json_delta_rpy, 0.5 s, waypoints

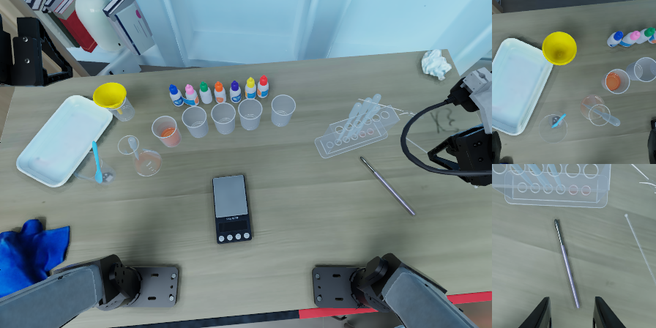R 210 -314 178, 33 12 -94, 38 -93 1, 29. L 274 276 293, 43 -3 -90, -1 -100 2, 98. Camera 55 -6 553, 34 1 -94, 0 -100 -1

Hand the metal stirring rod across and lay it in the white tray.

{"right": {"position": {"x": -21.9, "y": -6.6, "z": -74.9}, "rotation": {"roll": 0.9, "pitch": 1.2, "yaw": 13.0}, "grip": 0.28}}
